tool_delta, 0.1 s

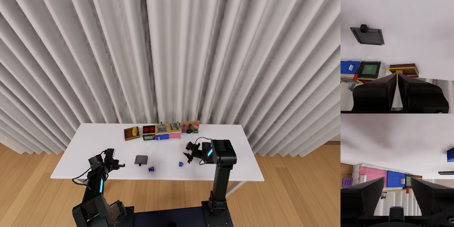R 117 965 503, -69 54 49, -56 3 -83, 44. L -341 862 376, 14 74 65, -99 12 8, 0. Camera 1016, 0 73 68, 100 0 0

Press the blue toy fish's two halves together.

R517540493475497490501 L500500500
